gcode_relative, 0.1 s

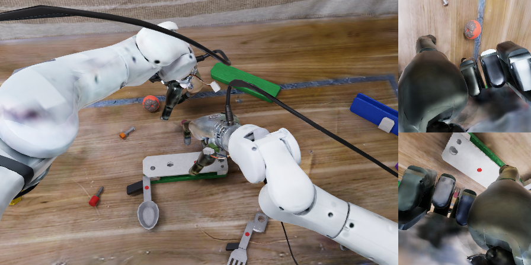R 530 -23 67, 2 25 -97, -100 3 -1, 62, tips -17 -124 248, -16 -198 249, 5 -144 145, 30 -140 147, 46 -147 132. L 667 16 77, 7 57 -82, 81 -51 -28, 64, tips -53 129 237, -52 204 234, -22 150 141, 1 149 140, 15 160 128. Camera 29 42 881, 57 -9 -82, -15 -99 0

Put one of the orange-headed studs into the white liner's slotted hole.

T1 G91 G1 X-0.4 Y-11.3 Z5.4 A-0.2 B-0.5 C0.7 S65.0
T2 G91 G1 X0.4 Y2.5 Z-0.7 A-0.9 B-0.6 C2.3 S58.9
